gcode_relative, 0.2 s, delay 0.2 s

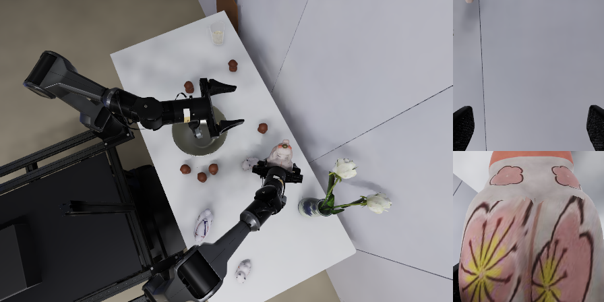R 511 -106 135, 53 40 -75, -76 61 -22, 89. L 408 65 376, 95 -20 -22, 21 98 1, 87. Camera 279 -163 953, 10 21 -97, 91 -41 0

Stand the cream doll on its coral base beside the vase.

T1 G91 G1 X7.4 Y-3.1 Z-7.7 A3.7 B1.0 C-4.3 S48.4
T2 G91 G1 X0.0 Y0.0 Z0.0 A0.0 B0.0 C0.0 S88.3
